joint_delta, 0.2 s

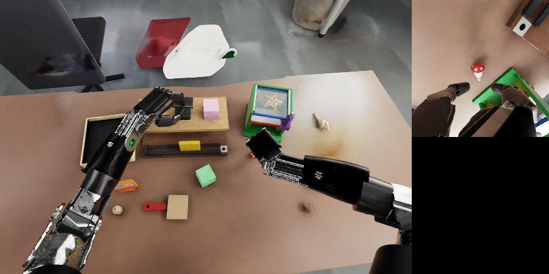R joints -58 -62 61 -104 47 39 32, 380 -218 58, 37 -17 -91, 86 44 27, 33, tips 15 22 149, 1 76 146, -6 34 79, -21 38 75, -39 42 75. L joints -73 20 -26 -50 -41 -17 -3, 518 -4 143, 37 -75 -54, 63 -22 74, 4, tips -46 32 135, -32 59 132, -20 31 71, -5 35 68, 12 40 69. Camera 134 -23 667, 46 -6 -89, -12 -99 0

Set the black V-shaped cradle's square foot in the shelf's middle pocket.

R500500500500500500500506t500500500i500499500m500500500 L517500503498490485545496t500500500i500500500l500500500
